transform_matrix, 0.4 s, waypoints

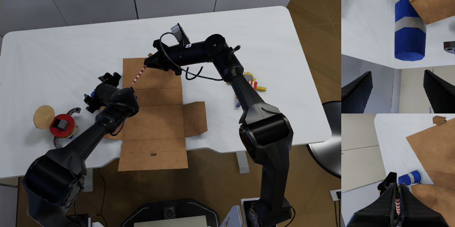R 463 21 178, 19 85 -48, -20 -45 -87, 6. L 418 205 112, 55 57 -62, -77 63 -10, 66. Camera 31 -22 854, 36 -2 -93, -7 -100 -1
right matrix: 0.961 -0.196 0.195 0.463 -0.265 -0.450 0.853 0.021 -0.080 -0.871 -0.484 0.178; gripper: 0.006
left matrix: -0.330 -0.771 0.545 0.418 -0.530 0.629 0.569 0.205 -0.781 -0.102 -0.616 0.112; gripper: 0.066

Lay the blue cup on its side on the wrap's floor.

right matrix: 0.963 -0.180 0.203 0.463 -0.265 -0.460 0.848 0.018 -0.060 -0.869 -0.491 0.182; gripper: 0.000
left matrix: -0.321 -0.783 0.533 0.405 -0.496 0.618 0.609 0.199 -0.806 -0.068 -0.587 0.086
